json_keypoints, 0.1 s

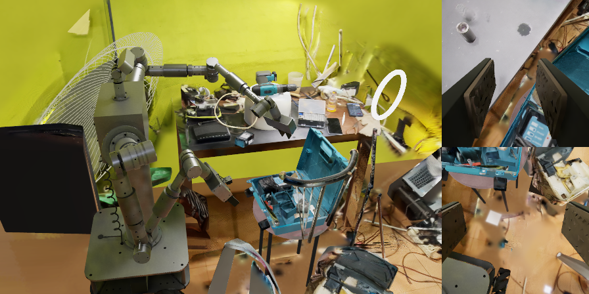R 353 -306 317, 55 16 -82, 27 -96 0, 75. L 719 173 269, 43 31 -85, 63 -78 4, 31. Camera 142 -1491 1376, 12 82 -56, 99 -14 0
{"right": {"points": [286.7, -325.0, 415.1, 340.6, -260.9, 317.1, 365.7, -352.0, 316.8]}, "left": {"points": [667.0, 136.2, 371.0, 734.7, 153.3, 270.1, 702.4, 193.2, 268.2]}}

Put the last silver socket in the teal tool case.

{"right": {"points": [287.5, -323.2, 416.7, 341.9, -259.6, 318.9, 366.6, -349.6, 318.6]}, "left": {"points": [681.7, 183.6, 390.1, 742.9, 208.3, 286.6, 706.3, 244.8, 286.6]}}
